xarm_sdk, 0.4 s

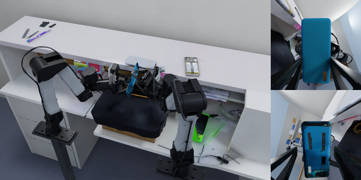R 276 -9 373, 21 97 9, 41 0 -91, 98. L 250 13 358, 31 -94 12, -41 -1 91, 70. Camera -612 -325 1144, 70 25 -67, 34 -94 0
right.set_servo_cartesian([276.3, -9.4, 373.1, -84.1, -23.5, -14.7])
right.set_gripper_position(849)
left.set_servo_cartesian([250.5, 13.4, 357.6, 82.3, -22.9, 21.2])
left.set_gripper_position(603)

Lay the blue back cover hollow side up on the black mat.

right.set_servo_cartesian([276.6, -9.5, 372.3, -84.2, -23.6, -14.8])
right.set_gripper_position(819)
left.set_servo_cartesian([250.5, 13.4, 357.5, 82.3, -22.9, 21.2])
left.set_gripper_position(487)
